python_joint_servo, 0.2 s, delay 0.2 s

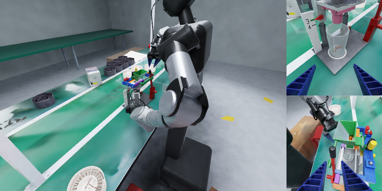R joints -61 -89 62 -131 43 -40 24, 231 -46 294, -14 84 -52, 99 11 -8, 33. L joints 32 58 -19 -112 -26 -26 42, 220 195 89, 60 -71 -38, -76 -65 0, 83. Camera -163 769 644, 41 -72 -56, -87 -50 0
right.servo_j([-1.064, -1.548, 1.090, -2.285, 0.744, -0.699, 0.416])
right.gripper.move(0.033)
left.servo_j([0.562, 1.012, -0.328, -1.949, -0.449, -0.457, 0.739])
left.gripper.move(0.083)

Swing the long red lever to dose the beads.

finish()
